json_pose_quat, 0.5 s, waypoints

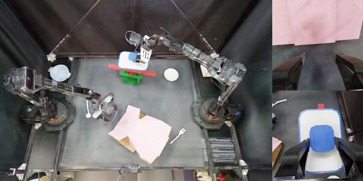R 250 -8 263, 11 60 -79, 99 -16 2, 51. L -24 125 46, -37 -55 -75, -82 57 0, 59. Camera -308 4 1033, 42 -2 -91, -2 -100 1
{"right": {"position": [0.250, -0.008, 0.263], "rotation": [0.204, -0.718, -0.616, -0.253], "gripper": 0.051}, "left": {"position": [-0.024, 0.125, 0.046], "rotation": [0.313, 0.436, -0.827, 0.165], "gripper": 0.059}}

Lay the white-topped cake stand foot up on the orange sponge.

{"right": {"position": [0.258, 0.006, 0.257], "rotation": [0.215, -0.734, -0.587, -0.264], "gripper": 0.011}, "left": {"rotation": [0.313, 0.437, -0.827, 0.165], "gripper": 0.058}}
